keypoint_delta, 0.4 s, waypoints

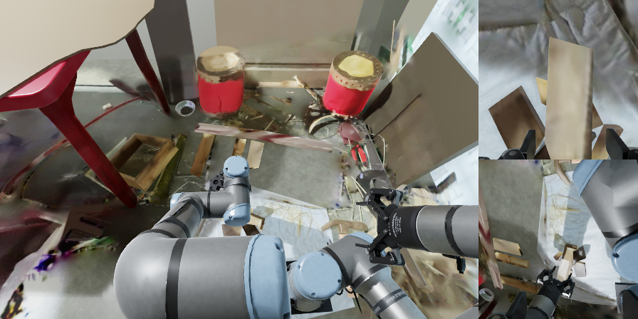R 259 573 194, -32 88 35, -14 32 -94, 88. L -30 946 380, -2 100 -4, 39 4 92, 69. Camera 1006, -2 84 55, 100 2 0

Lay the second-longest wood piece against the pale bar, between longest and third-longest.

R500500500500500500500500500 L490531502502500505499500496
